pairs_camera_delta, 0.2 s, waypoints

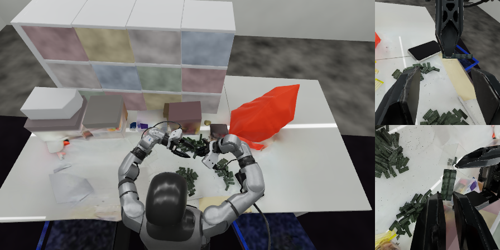R 45 125 900, -71 31 63, -64 -66 -39, 11. L 12 118 913, 91 42 4, -29 68 -67, 52. Camera 1073, 1 -56 -83

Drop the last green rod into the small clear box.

R: position x=+0 y=-1 z=-1 rotation rx=+0.1 ry=-0.2 rz=+0.2 grip=-11 | L: position x=+0 y=+0 z=-1 rotation rx=+0.0 ry=+0.3 rz=-0.1 grip=+1
